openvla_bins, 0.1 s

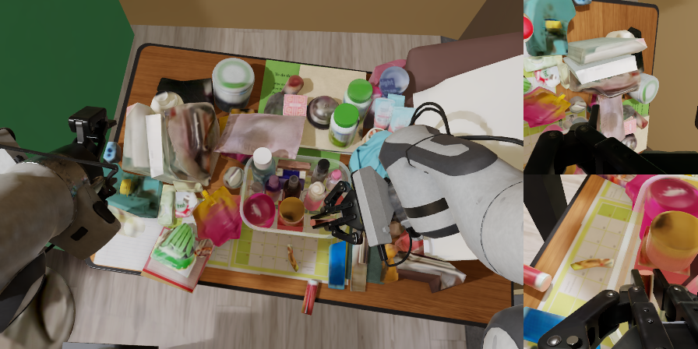R 119 99 965, -75 30 58, -18 -95 26, 16. L -231 -37 704, 7 -30 95, 9 -95 -31, 87. Camera 1034, 0 -29 -96

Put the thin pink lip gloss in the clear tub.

128 128 128 128 128 128 90 128 128 128 128 128 128 255
